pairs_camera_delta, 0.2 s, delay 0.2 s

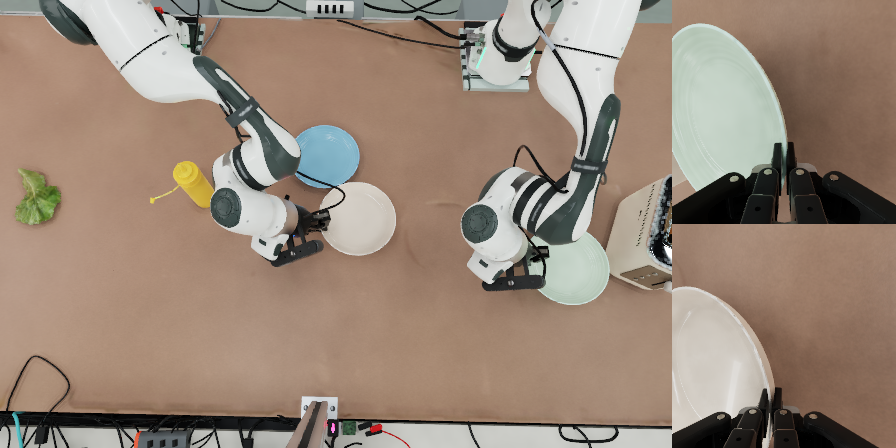R -35 8 1024, 46 11 88, -85 34 40, 7. L 469 92 991, 60 27 75, -80 16 58, 6. Camera 1051, 0 -32 -95

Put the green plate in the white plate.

R: position x=+62 y=-41 z=+16 rotation rx=-0.1 ry=+0.7 rz=+0.4 grip=-7 | L: position x=+0 y=+0 z=+0 rotation rx=-0.1 ry=+0.0 rz=+0.0 grip=-6
